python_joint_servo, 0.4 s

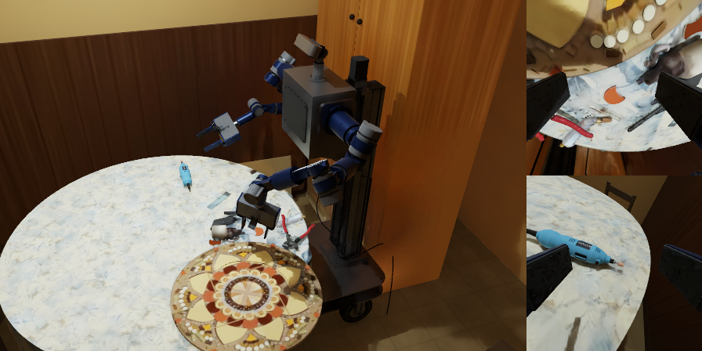R joints -139 69 120 -145 32 35 -15, 383 -401 129, 92 -2 -38, 11 -95 30, 86. L joints -24 50 50 -110 67 -38 85, 346 236 84, 0 -31 -95, 74 -64 21, 86. Camera 789 1534 1275, -29 -77 -56, -94 35 0
right.servo_j([-2.422, 1.207, 2.094, -2.538, 0.558, 0.603, -0.256])
right.gripper.move(0.086)
left.servo_j([-0.411, 0.865, 0.877, -1.913, 1.164, -0.661, 1.487])
left.gripper.move(0.086)

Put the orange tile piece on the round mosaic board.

right.servo_j([-2.424, 1.201, 2.098, -2.533, 0.563, 0.598, -0.254])
left.servo_j([-0.376, 1.167, 0.758, -1.835, 1.229, -0.815, 1.715])
